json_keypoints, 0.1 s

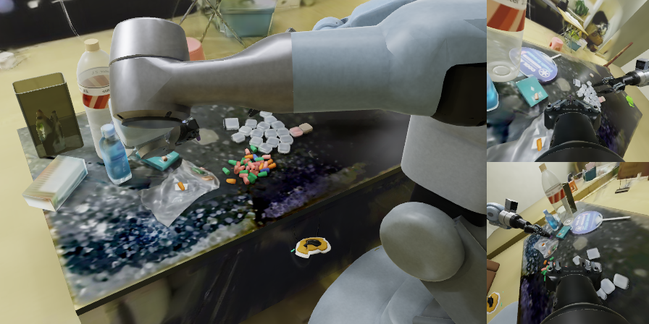R 580 -66 95, 27 72 -64, 68 -61 -41, 56. L 602 115 97, 34 -72 -61, -53 -68 51, 4. Camera -129 682 762, 54 -55 -64, -71 -71 1
{"right": {"points": [548.1, -152.4, 171.8, 554.1, -42.6, 110.6, 605.9, -88.7, 79.9]}, "left": {"points": [560.7, 200.9, 169.5, 595.5, 106.6, 102.9, 608.4, 123.3, 90.5]}}

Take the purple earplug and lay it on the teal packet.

{"right": {"points": [566.3, -158.1, 177.2, 570.4, -56.7, 101.3, 627.5, -109.4, 77.5]}, "left": {"points": [590.8, 201.7, 179.8, 624.1, 119.9, 97.8, 635.9, 137.3, 88.5]}}
